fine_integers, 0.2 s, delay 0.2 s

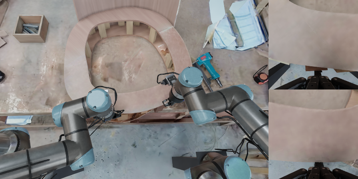R 315 -232 150, -2 -1 -100, 42 -91 0, 0. L 250 82 140, -1 0 -100, 5 -100 0, 0. Camera 80 -16 999, 34 -3 -94, -3 -100 2
31472,-23199,14969,30650,6742,-341,0,24965,8237,14020,31365,812,-96,0

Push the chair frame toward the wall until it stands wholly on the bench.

32837,-23114,15245,30659,6755,-304,0,26337,8214,14258,31340,839,-31,44
